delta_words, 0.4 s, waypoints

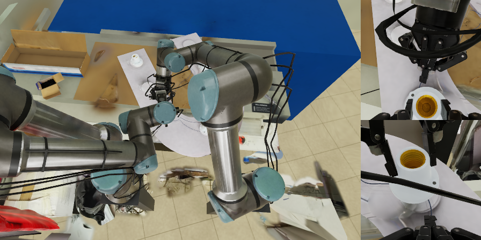R -75 909 553, -9 86 -50, -99 0 17, 1. L -63 850 481, -8 86 50, 99 0 16, 43. Camera 942, 2 89 46, 100 -2 0

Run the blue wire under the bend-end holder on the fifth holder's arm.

R right 0 close 1 L down 14 away 8 tipaway 0 close 40
